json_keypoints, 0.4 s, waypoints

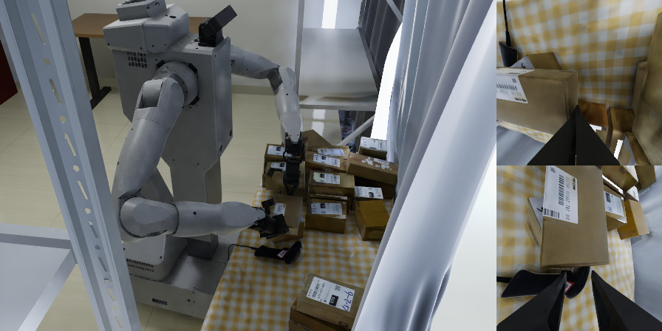R 416 -175 124, 38 60 -71, 86 6 51, 37. L 399 48 129, 1 -24 -97, -7 97 -24, 0. Base. Camera 616 -1334 1225, -23 79 -56, 96 28 0
{"right": {"points": [370.7, -246.9, 209.4, 391.3, -177.0, 110.0, 440.4, -173.4, 139.0]}, "left": {"points": [398.1, 76.3, 245.6, 398.6, 57.4, 126.7, 399.9, 38.0, 131.5]}, "base": [0.0, 0.0, 0.000]}

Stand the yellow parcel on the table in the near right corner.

{"right": {"points": [374.9, -254.0, 261.0, 393.8, -184.4, 160.9, 443.1, -180.1, 189.6]}, "left": {"points": [405.1, 83.6, 304.4, 405.8, 63.9, 185.6, 407.2, 44.5, 190.5]}, "base": [0.0, -0.1, 0.000]}
